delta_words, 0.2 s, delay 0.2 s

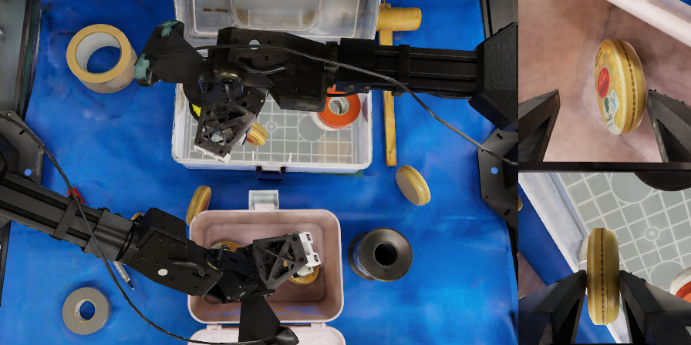R -28 642 211, -1 100 0, 42 0 91, 20. L 58 732 13, 59 80 6, -75 58 -32, 54. Camera 794, 0 98 21, 100 0 0

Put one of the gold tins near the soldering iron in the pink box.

R tipaway 0 close 20 L left 53 up 91 away 8 tipaway 2 cw 5 tipleft 7 close 6
